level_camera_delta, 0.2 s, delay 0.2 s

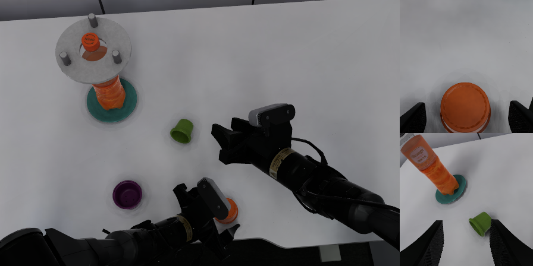R 50 766 314, -62 44 64, 78 45 44, 40. L 44 914 191, 59 71 39, 56 -1 -83, 73. Camera 947, 0 93 37, 100 0 0

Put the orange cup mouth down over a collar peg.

R500500500500500500499 L508509506501500500491
